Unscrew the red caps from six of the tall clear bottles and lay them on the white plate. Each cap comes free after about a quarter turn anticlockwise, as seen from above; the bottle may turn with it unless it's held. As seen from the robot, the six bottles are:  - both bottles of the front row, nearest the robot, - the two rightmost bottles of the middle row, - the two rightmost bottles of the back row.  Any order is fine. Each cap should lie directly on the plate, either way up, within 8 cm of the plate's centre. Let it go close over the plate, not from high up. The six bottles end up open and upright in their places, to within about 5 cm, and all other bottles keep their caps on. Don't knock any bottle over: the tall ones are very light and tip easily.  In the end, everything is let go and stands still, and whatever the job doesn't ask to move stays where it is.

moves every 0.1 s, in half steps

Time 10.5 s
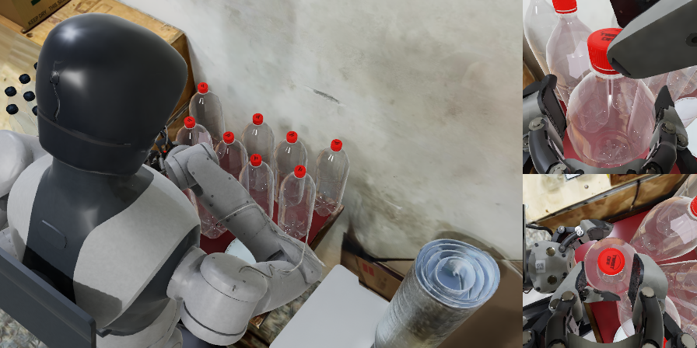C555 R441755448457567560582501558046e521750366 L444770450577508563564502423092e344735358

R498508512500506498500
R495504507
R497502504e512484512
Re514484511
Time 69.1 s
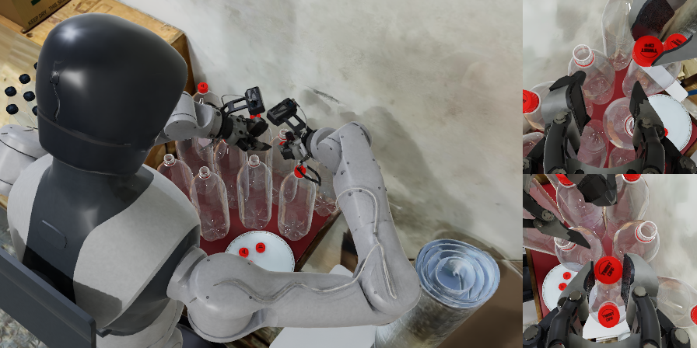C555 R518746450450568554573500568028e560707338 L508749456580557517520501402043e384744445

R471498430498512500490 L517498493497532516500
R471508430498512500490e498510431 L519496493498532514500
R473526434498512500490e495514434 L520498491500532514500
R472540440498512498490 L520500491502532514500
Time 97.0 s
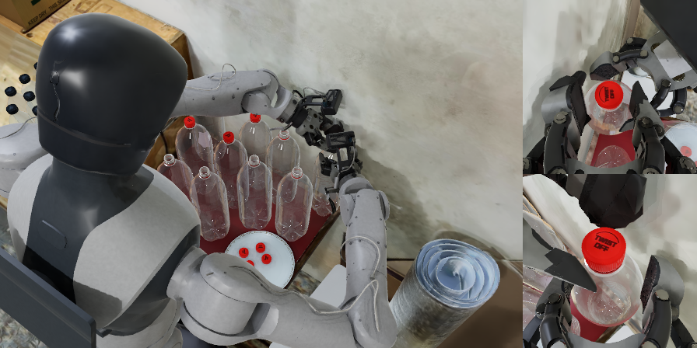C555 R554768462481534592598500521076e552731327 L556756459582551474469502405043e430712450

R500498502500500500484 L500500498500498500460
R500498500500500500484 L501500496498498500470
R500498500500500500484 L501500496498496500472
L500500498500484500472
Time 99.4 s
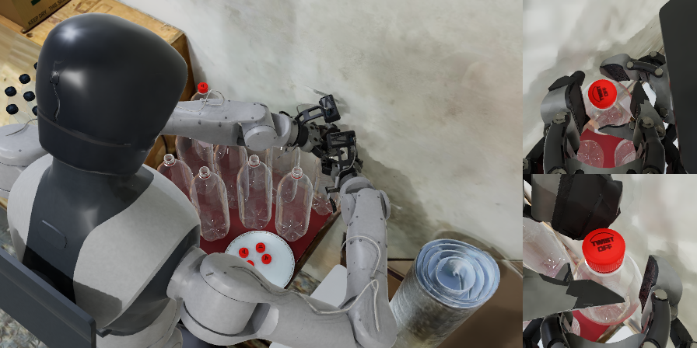C555 R554767462480533592598500521072e552731327 L556756458585551515517501401045e423721451

L499498506500532500500
L499498508500532500500
L499498506500532500500
L499496508500530498500e511490498
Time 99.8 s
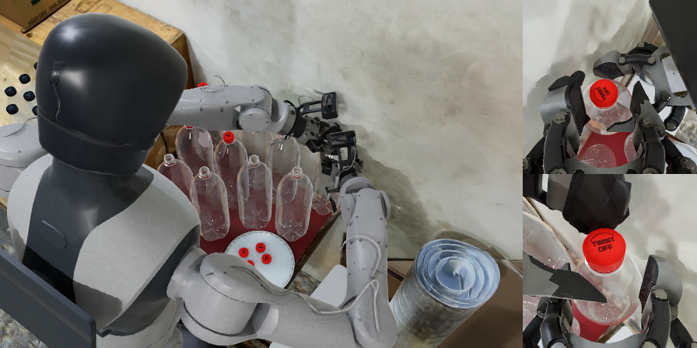C555 R554767462481533592598500521072e552731327 L556756458586551496494501400045e423718453

L501498504500532500500e520488491
L504498501500532500500
L504496503500532500500
L503498505500516500460
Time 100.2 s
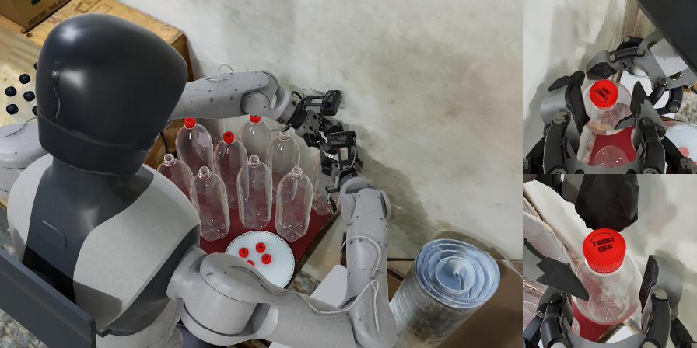C555 R554767462481533592598500521072e552731327 L556756458582551474469501405039e429714450

L503500507502500500460
L501500494500498500468
L501500494500496500473
L501500496500484500473
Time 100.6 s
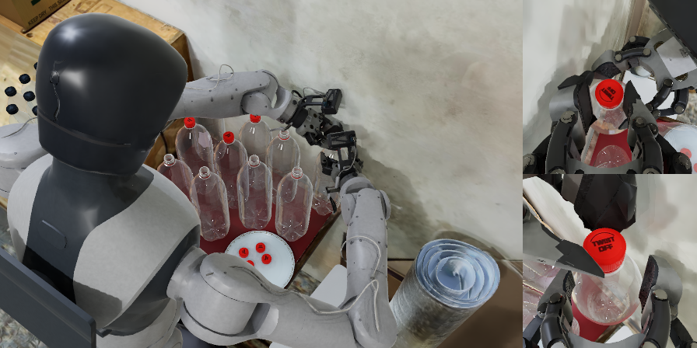C555 R555767462481533592598500520072e552731327 L556756459583551478474502404028e428715450

L501500496498472500473
L499500496498468500490
L497500495500468500490
L497500495500468500490
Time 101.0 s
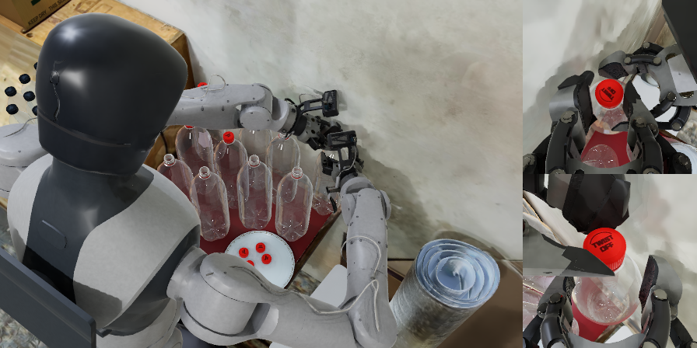C555 R555767462481533592598500520072e552731327 L556756460586551496495502400028e423719452

L499500496500468500490
L499500496500468500490
L499500496500468500490
L499500496500468500490
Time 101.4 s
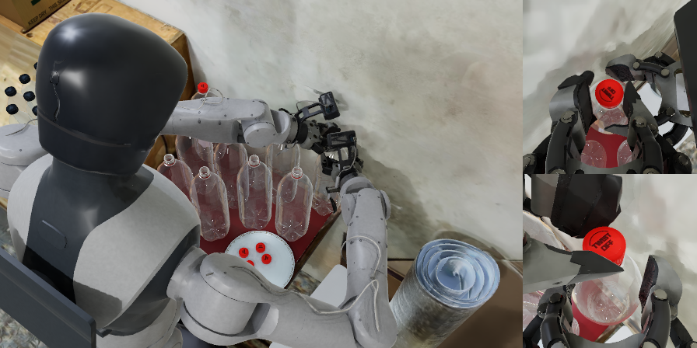C555 R555767462481533592598499521072e552731327 L556756460584551520523501403028e424722450

L501502496500468500490e517522474
L501498496500468500490e523520471
L501496496498466500490
L501498496498480500490
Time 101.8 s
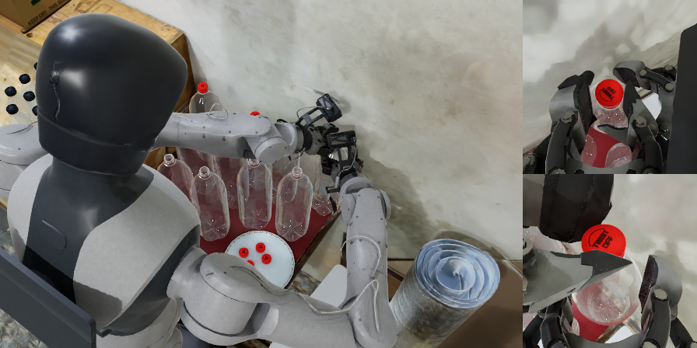C555 R554767462481533592598500521072e552731327 L555755460577551539544502410028e428725445

L501500494500492500490
L501502496500498500516
L501502496500502500516
L501502496500504500514
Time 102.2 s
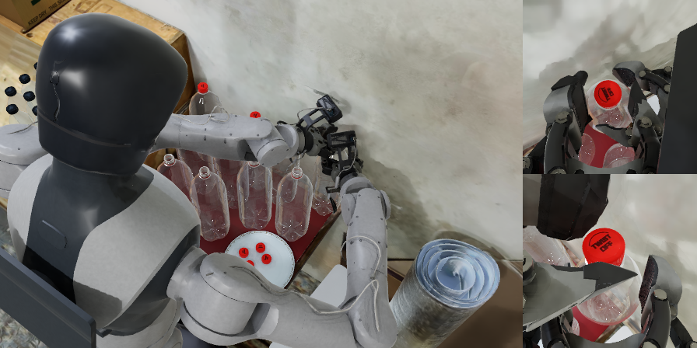C555 R554767462481533592598500521072e552731327 L556755460576551540546502411041e428725445

L500500498498504500500
R500500500500500500516 L480492488498506500500
R500500500500500500516 L458484483
R500500500500500500512 L444482484500516500500
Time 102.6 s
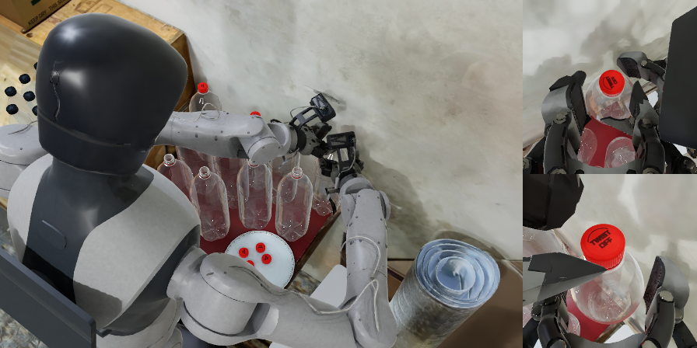C555 R554768462481534592598500521085e552731327 L550753458578551536542501409043e423725448

R502494502 L442482486500530500500
R500476502488494498500 L440484504500532500500
R498464500477490494500 L448484507500532498500e426504528
R499458506485492493500 L468490507500518498500e455506513
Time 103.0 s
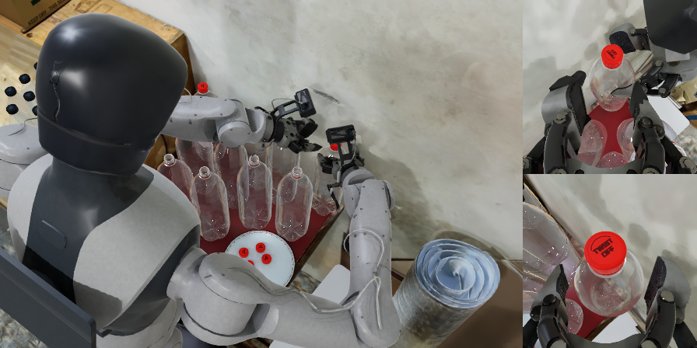C555 R554766462478544587597501525086e554728329 L540750458584551519521502402043e408725456

R499462506487494494487 L472494507500516500500
R496470501483492495487 L476492500500522500500
R493464505485492495491 L473490514500518500500
R497474506490494496500 L483490507500512500500
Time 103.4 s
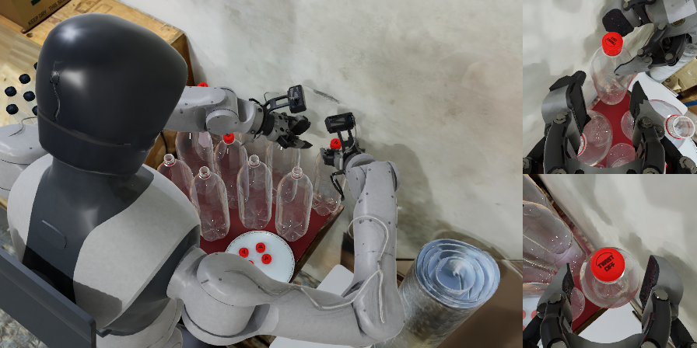C555 R553761461475555580596501529074e555725333 L535750459585551508508501400043e402725458

R497478506490496496486 L493492503
R498484502489496496486 L500494498
R495478505490494496491 L501496496
R495480503492494497500 L501496496
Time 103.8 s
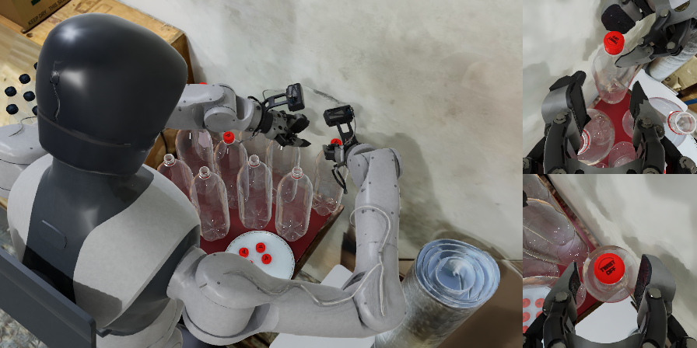C555 R553759461475562574595501532061e556723336 L534749460586551507507502400043e401724459

R495480503492496497500 L501498496
R496482501490496496500 L501498496
R497486504494498497500 L501498496
R499492506 L501498496
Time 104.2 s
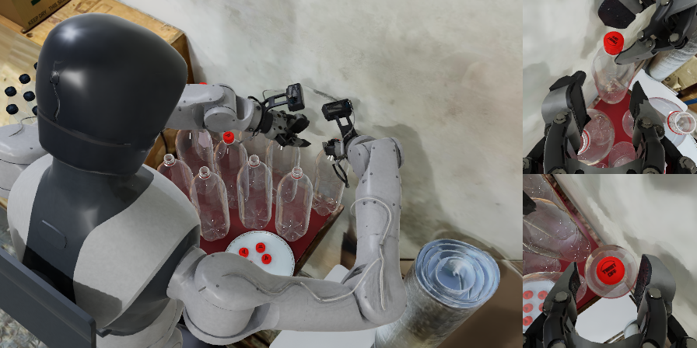C555 R553756461475566570594500534061e556721339 L534749459586551507507502400043e401724459

L501498496
hold
hold
hold
R500498500500500500485
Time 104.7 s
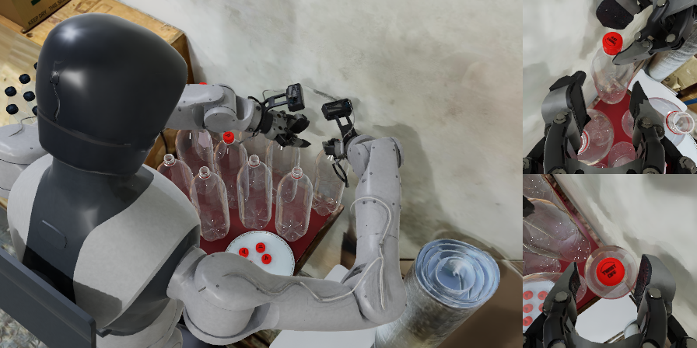C555 R553756462475566570594500534061e556721339 L534749459586551507507501400043e401724459

R502498498500500500485
R502498498500498500460
R502498498500496500460
R502498500500488500464
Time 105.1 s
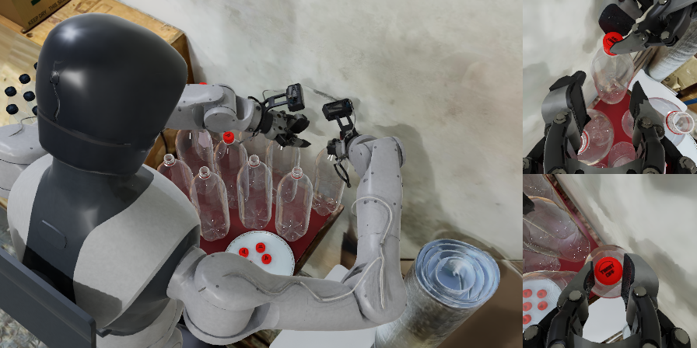C555 R553756461473567569593500537029e556720340 L534749459586551507507501400043e401724459

R498498500500482502472
R500492502500482502472
R502484502502482500472
R502468502502490500490
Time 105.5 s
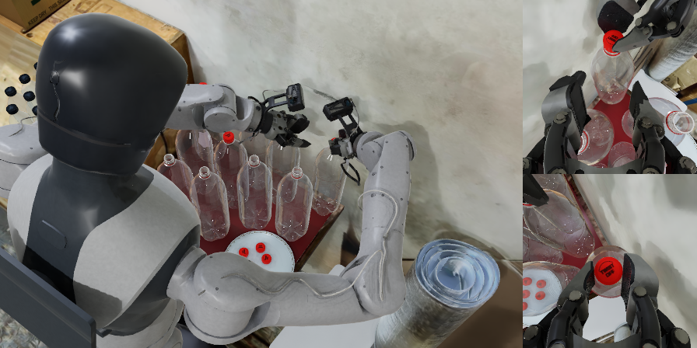C555 R553754461464566565588500548029e556719343 L534749459586551507507501400043e401724459

R502458502
R500468502
R500484502
R500496500
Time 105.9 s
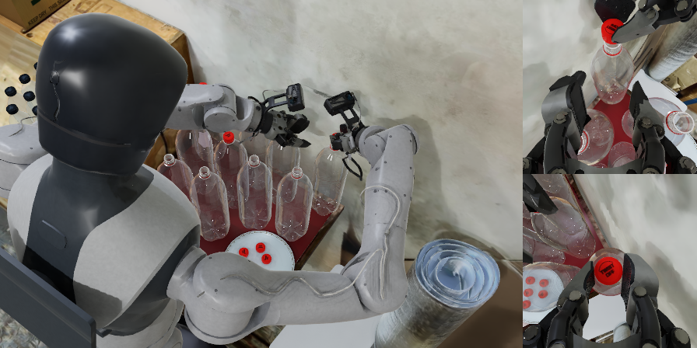C555 R553750461463566565587500549029e557718343 L534749459586551507507501400043e401724459

hold
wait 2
R506500479 L488480500500500500540
R511502457 L478460500500500500540
R510512439 L477458506500500498540
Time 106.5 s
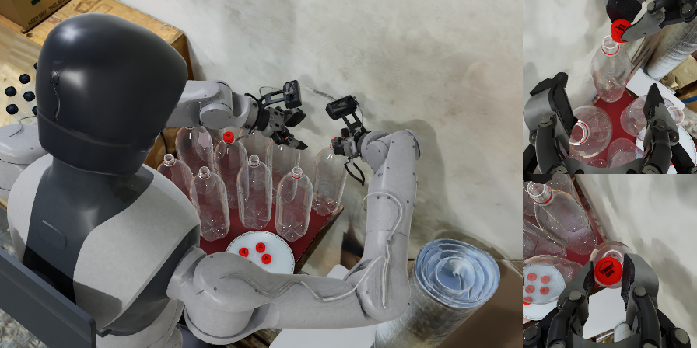C555 R554750456463566566587500549029e557717338 L532744458586551506506501400080e399723459

R503520434 L481468505500500498522
R493530432 L483478503500500500511
R489532433498502500490 L486478502
R485536435 L485478504
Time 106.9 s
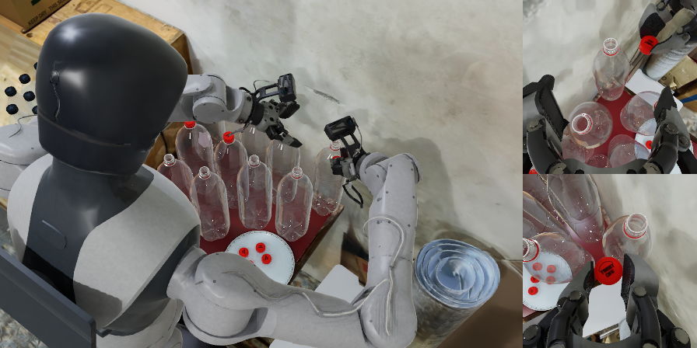C555 R552754444463566566588500548029e558717325 L529740458586551505506501400096e396721461

R482536436 L485478504
R478538437498502500490 L485478504
R478540439 L486480502
R475544441 L486480502
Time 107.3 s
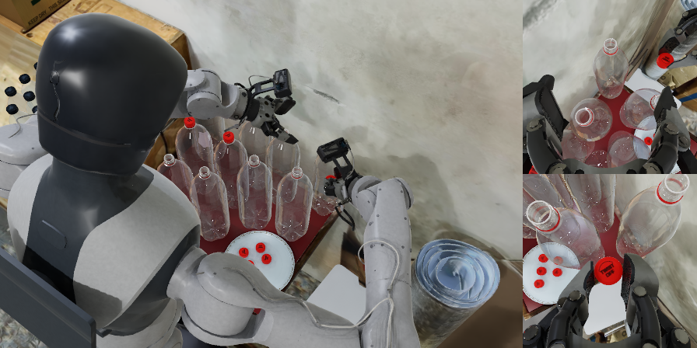C555 R547761433464565567588500547029e557714313 L526736458586551506506501400096e394720462

R475548441498502500490 L486480502
R473550443 L491486503
R471550442 L495494503
R470552448496502499490
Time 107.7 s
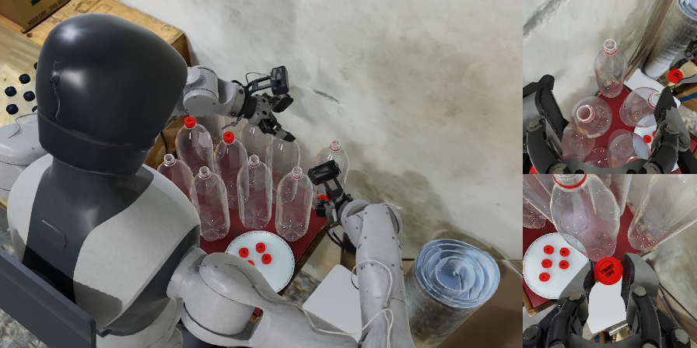C555 R542769423466566567589499546029e555710304 L525734458586551506506501400096e393719462

R470556450 L499500504
R465558454496500501490
R467560458494502501490
R466560464
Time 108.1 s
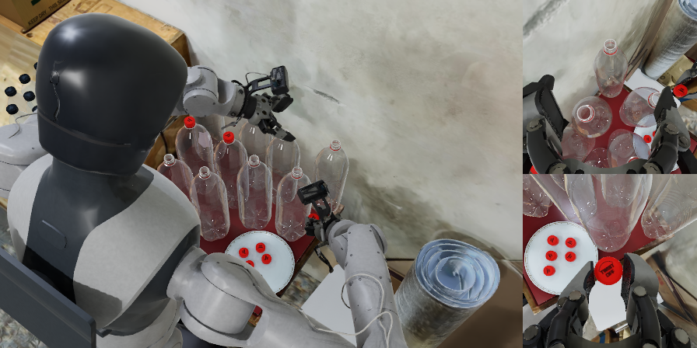C555 R537779415467567567590500545029e553708300 L525734458586551506506501400096e393719462

R463562467
R463564469496502499490
R460562473
R453560476
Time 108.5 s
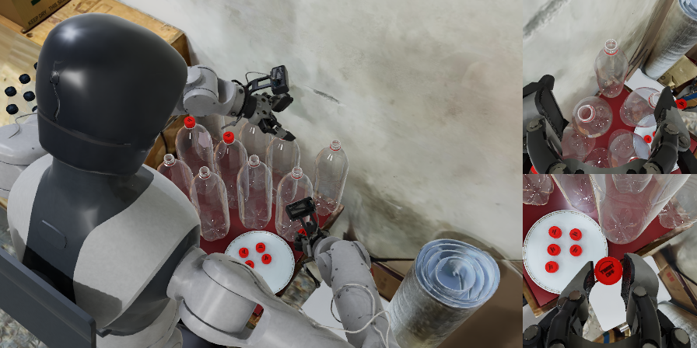C555 R531791410469568566590499543029e553709299 L525734458586551506506501400096e393719462

R455562476497500504490
R453562478
R455560480498502502490
R452560482e490540500
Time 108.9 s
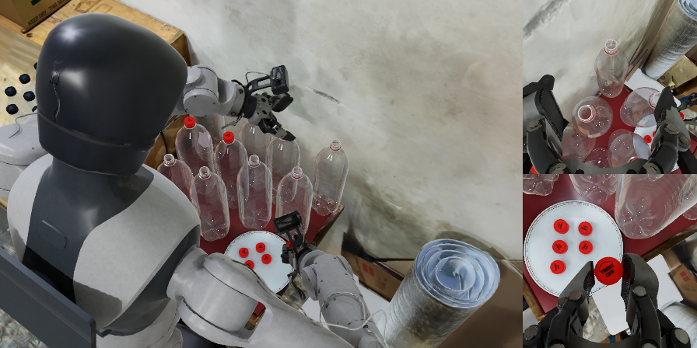C555 R523802407470568566591499542029e552714300 L525734458586551506506501400096e393719462

R450560481e486544500
R454560484498502502490
R456562486
R471538493
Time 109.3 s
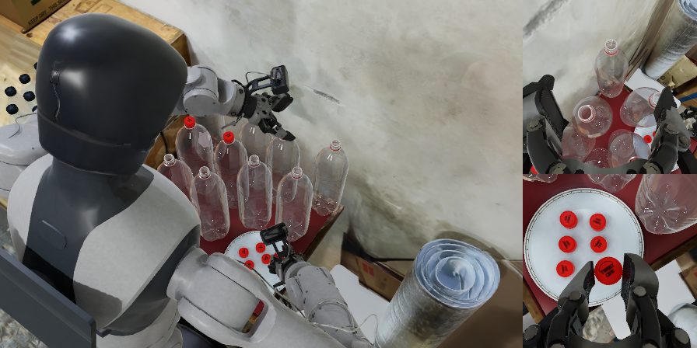C555 R515813405470569566591500541029e550722301 L525734458586551506506501400096e393719462

R477538492
R485540495
R479546492500502502490
R487526496
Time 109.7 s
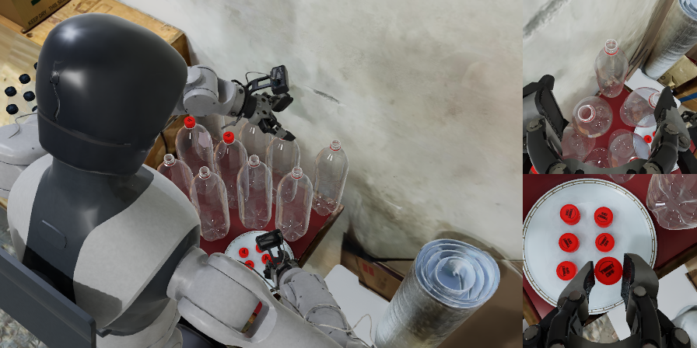C555 R513820404471569567591500540029e548727302 L525734458586551506506501400096e393719462

R489524496
R494524497
R492526497
R494520497
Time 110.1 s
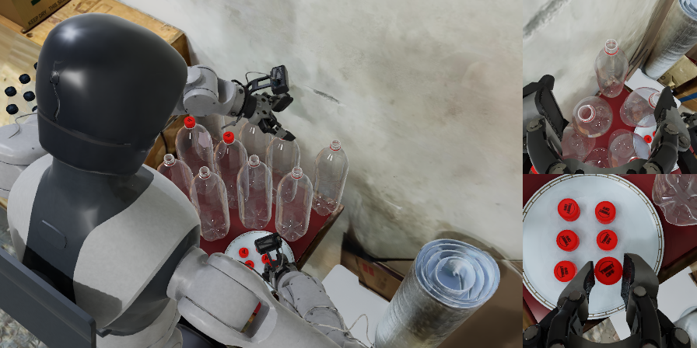C555 R512824404471569567592500540029e547729303 L525734458586551506506501400096e393719462

R494516497
R494516497
R492516497
R492516497
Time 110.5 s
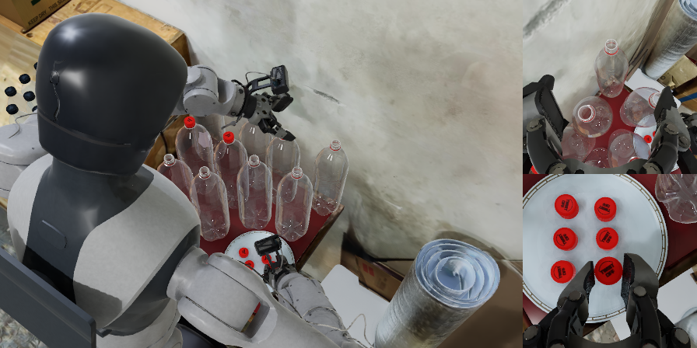C555 R512826404471569567592500540029e547731304 L525734458586551506506501400096e393719462

R492514497
R494508497
R494504497
R496502497
R496502497
R496502497
R496502497
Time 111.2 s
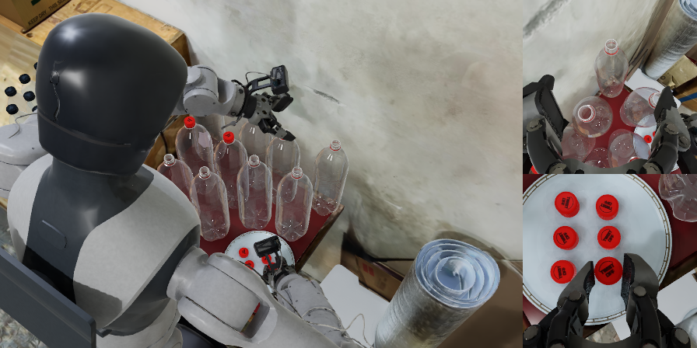C555 R512827404471569567592500540029e546732304 L525734458586551506506501400096e393719462

hold
hold
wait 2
R498512500
R500522502
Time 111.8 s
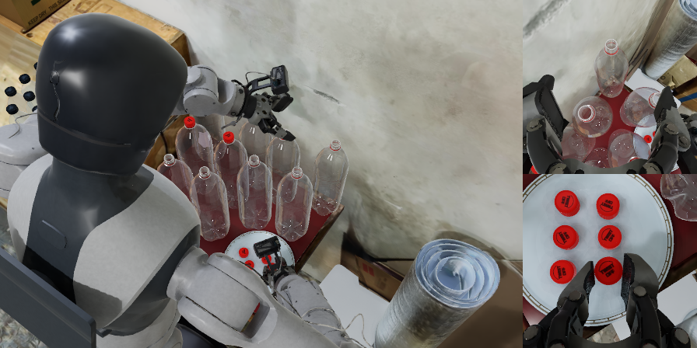C555 R511828404471568567591500540029e546732304 L525734458586551506506501400096e393719462

R500524500
R500520500
R498510500500500500515
R498502500500500500515
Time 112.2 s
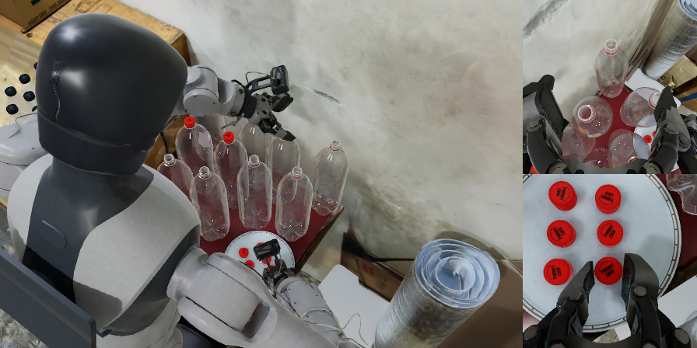C555 R511832403471569566591500540034e545734305 L525734458586551506506501400096e393719462

R500486500500500500513
R500472502
R500452502500500500540
R501438506500500500540
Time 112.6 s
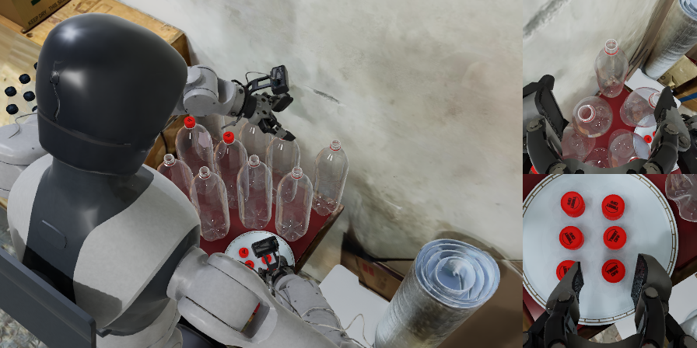C555 R510826403470569566591501541063e547731304 L525734458586551506506501400096e393719462

R496416511500500500540
R491402515502500498523
R483394519502500498512
R479396519
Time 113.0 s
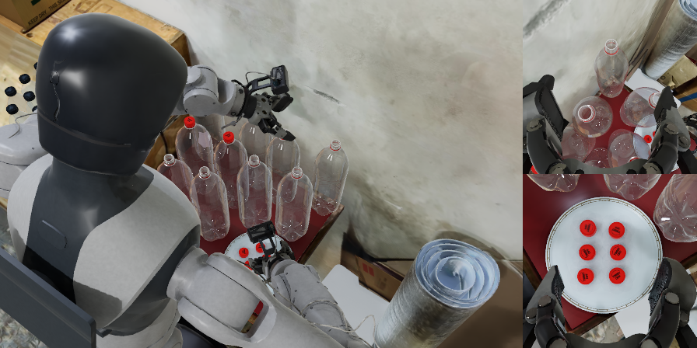C555 R507808405470570565591501541095e549723301 L525734458586551506506501400096e393719462

R487434516
R499474508
R506498499
R504498501
